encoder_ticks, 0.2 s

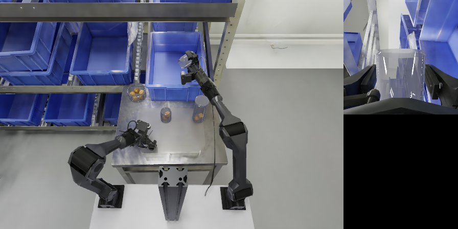R joints 16 126 -112 -42 -12 -54, 630 -79 288, 91 42 1, 5 -9 -99, 64. L joints -32 89 -40 9 25 -17, 270 150 19, 34 -13 -93, 38 92 1, 78. Camera -192 5 1004, 55 0 -84, 1 -100 0
2231,3479,768,1573,1911,1428,64,1680,3063,1597,2153,2327,1860,78

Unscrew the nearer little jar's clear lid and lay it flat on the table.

2266,3391,948,1546,1835,1786,49,1683,3046,1580,2136,2375,1876,78
